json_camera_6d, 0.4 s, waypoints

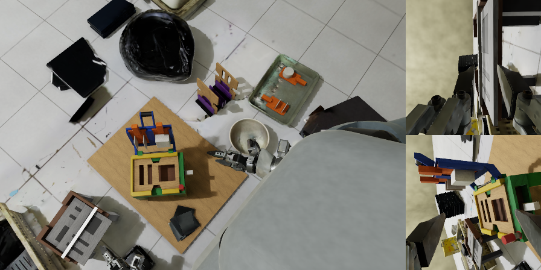R 35 74 920, -87 -13 47, 39 40 83, 78. L -344 394 948, -72 -62 32, 8 38 92, 24. Camera 1200, 0 -31 -95
{"right": {"position": [0.035, 0.074, 0.920], "rotation": [0.295, -0.907, 0.301, 0.387, 0.401, 0.830], "gripper": 0.078}, "left": {"position": [-0.344, 0.394, 0.948], "rotation": [0.694, -0.685, 0.223, 0.085, 0.385, 0.919], "gripper": 0.024}}

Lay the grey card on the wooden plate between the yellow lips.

{"right": {"position": [0.035, 0.074, 0.920], "rotation": [0.296, -0.906, 0.301, 0.386, 0.402, 0.830], "gripper": 0.078}, "left": {"position": [-0.349, 0.397, 0.961], "rotation": [0.704, -0.673, 0.226, 0.018, 0.334, 0.942], "gripper": 0.024}}
